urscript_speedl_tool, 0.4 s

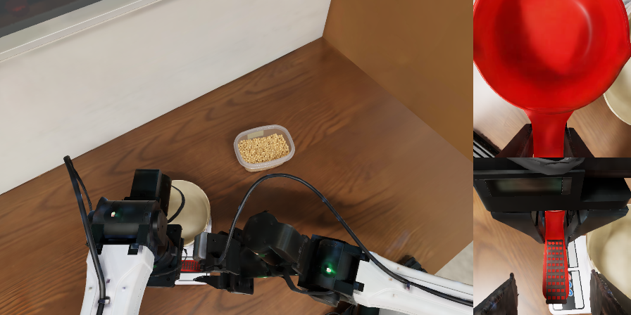R -61 587 96, -85 53 2, 2 0 100, 46. L -126 611 100, 5 100 -4, 3 4 100, 18. Camera 792, 0 88 48, 100 0 0

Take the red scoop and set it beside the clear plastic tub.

speedl(in_tool([-0.012, 0.000, 0.036, 0.00, -0.03, -0.01]), a=5) # right
rq_move(126) # right
speedl(in_tool([0.000, 0.000, 0.000, 0.00, 0.00, 0.00]), a=5) # left
rq_move(255) # left
